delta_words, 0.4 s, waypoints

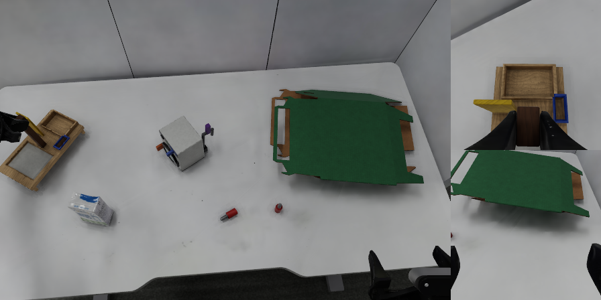R 300 612 107, 0 50 87, 100 -8 5, 100. L -468 687 417, 28 81 51, 88 -1 -47, 16. Camera 845, 0 89 45, 100 0 0

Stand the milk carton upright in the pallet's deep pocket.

L right 6 down 1 near 26 ccw 14 close 16
